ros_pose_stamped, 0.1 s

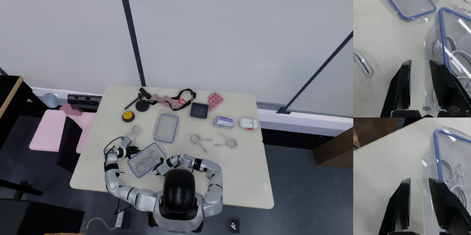R 176 138 67, -34 73 -59, 70 62 35, 23. L 303 260 61, 41 -71 -57, -67 -66 34, 23. Camera -98 10 1175, 49 3 -87, 6 -100 1
right_pose: {position: {x: 0.1756, y: 0.1378, z: 0.0668}, orientation: {x: -0.297, y: -0.842, z: -0.320, w: 0.317}}
right_gripper: {position: 0.0232}
left_pose: {position: {x: 0.3029, y: 0.2596, z: 0.0610}, orientation: {x: 0.843, y: -0.274, z: 0.342, w: 0.311}}
left_gripper: {position: 0.0234}

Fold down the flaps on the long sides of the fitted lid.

right_pose: {position: {x: 0.1818, y: 0.1405, z: 0.0656}, orientation: {x: -0.301, y: -0.840, z: -0.326, w: 0.313}}
right_gripper: {position: 0.0228}
left_pose: {position: {x: 0.3013, y: 0.2530, z: 0.0646}, orientation: {x: 0.837, y: -0.277, z: 0.347, w: 0.320}}
left_gripper: {position: 0.0228}
